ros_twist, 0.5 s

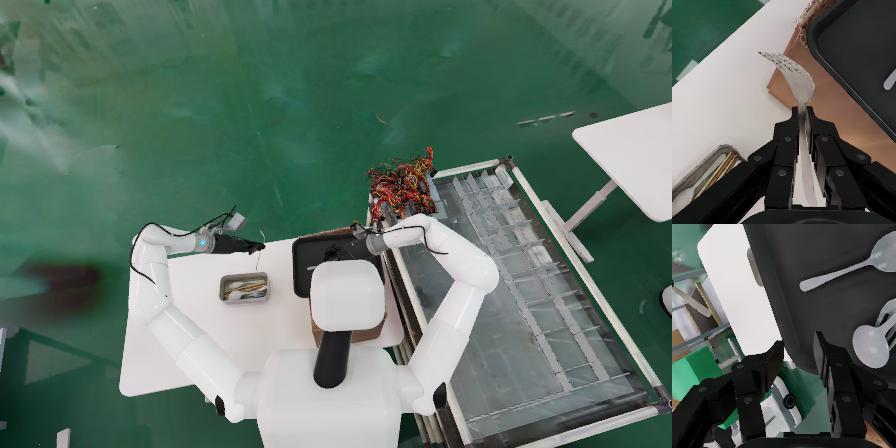R 459 7 398, 11 68 -72, -26 -68 -68, 24. L 536 251 396, 33 -56 -76, -65 -72 25, 6. Camera -107 -27 1581, 52 0 -85, -3 -100 -2

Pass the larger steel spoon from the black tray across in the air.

right_twist: {linear: {x: -0.006, y: -0.024, z: -0.022}, angular: {x: -0.30, y: 0.25, z: -0.25}}
right_gripper: {position: 0.025}
left_twist: {linear: {x: 0.010, y: 0.076, z: -0.076}, angular: {x: 0.40, y: -0.11, z: -0.21}}
left_gripper: {position: 0.000}
